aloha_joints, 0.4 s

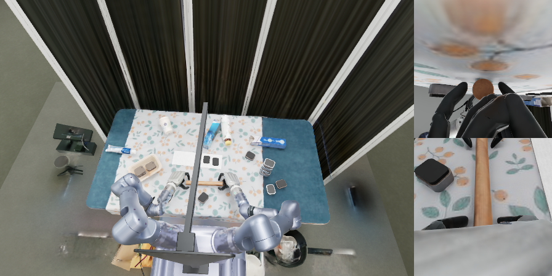R joints 27 -102 18 -92 -50 49 -32, 345 -87 14, -5 76 -65, 100 3 -5, 41, tips -13 91 124, -25 125 141, -30 80 93, -38 85 71, -52 85 59. L joints -52 -104 7 -92 35 77 16, 337 94 10, -1 -82 -57, 100 3 -5, 41, tips 22 90 121, 42 125 137, 34 78 80, 43 82 63, 56 84 49. Camera -140 -34 1329, 52 3 -86, 7 -100 1
[-0.902, -1.816, 0.120, -1.603, 0.602, 1.345, 0.278, 0.41, 0.022, 0.090, 0.121, 0.042, 0.125, 0.137, 0.034, 0.078, 0.080, 0.043, 0.082, 0.063, 0.056, 0.084, 0.049, 0.470, -1.785, 0.317, -1.604, -0.865, 0.859, -0.567, 0.41, -0.013, 0.091, 0.124, -0.025, 0.125, 0.141, -0.030, 0.080, 0.093, -0.038, 0.085, 0.071, -0.052, 0.085, 0.059]

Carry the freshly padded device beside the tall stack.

[-0.908, -1.805, 0.115, -1.631, 0.595, 1.356, 0.290, 0.50, 0.023, 0.089, 0.121, 0.042, 0.126, 0.137, 0.034, 0.078, 0.080, 0.043, 0.082, 0.063, 0.056, 0.084, 0.049, 0.470, -1.785, 0.317, -1.604, -0.865, 0.859, -0.567, 0.50, -0.013, 0.091, 0.124, -0.025, 0.126, 0.141, -0.030, 0.080, 0.093, -0.038, 0.085, 0.071, -0.052, 0.085, 0.059]
